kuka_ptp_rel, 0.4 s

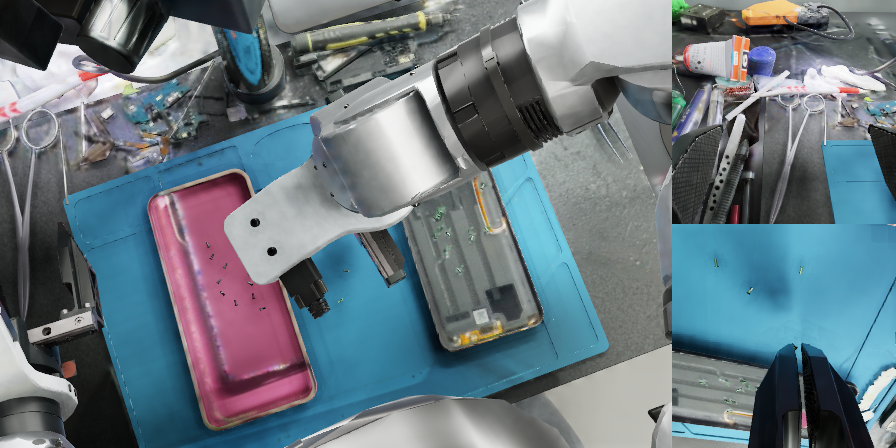R joints -86 -42 94 -16 54 65 20, 220 -87 26, 0 0 -100, 100 6 0, 2. L joints 8 7 0 -35 -5 38 -9, 292 134 84, 92 -17 -36, -17 -99 3, 82. Camera 97 -2 745, 17 -9 -98, -46 -89 0

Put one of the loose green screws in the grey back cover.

R: PTP_REL {A1 -0.78, A2 -12.61, A3 4.30, A4 -8.70, A5 -3.90, A6 -5.14, A7 2.69}
R: GRIP(0.0)
